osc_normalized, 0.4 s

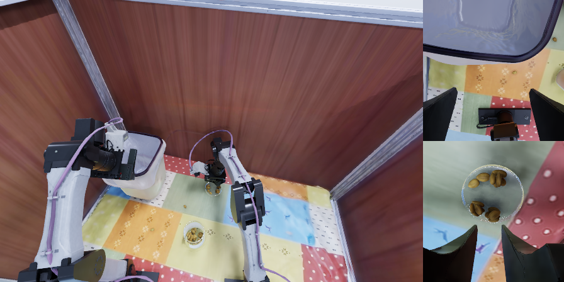R 413 -74 68, -10 28 -95, 98 20 -5, 28. L 273 270 312, 49 -1 -87, -2 -100 0, 87. Camera -45 -56 871, 67 2 -74, 7 -100 3

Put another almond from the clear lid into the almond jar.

[0.003, 0.001, -0.003, 0.006, 0.003, -0.005, 0.37, 0.000, 0.000, 0.000, 0.000, 0.000, 0.000, -1.00]
